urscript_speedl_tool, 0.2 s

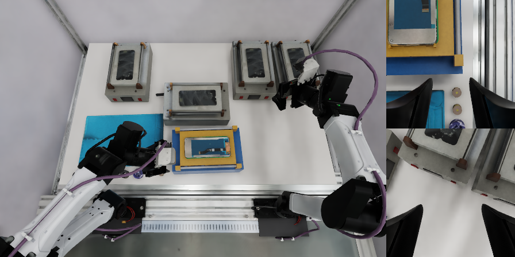R 339 676 379, -31 60 74, 92 0 38, 83. L -89 701 127, 78 62 1, 2 -1 -100, 49. Camera 844, 0 94 34, 100 0 0

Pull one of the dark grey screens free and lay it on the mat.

speedl(in_tool([0.038, 0.115, 0.078, -0.25, 0.13, 0.16]), a=5) # right
rq_move(1) # right
speedl(in_tool([0.078, -0.042, 0.047, 0.00, 0.15, -0.02]), a=5) # left
rq_move(105) # left
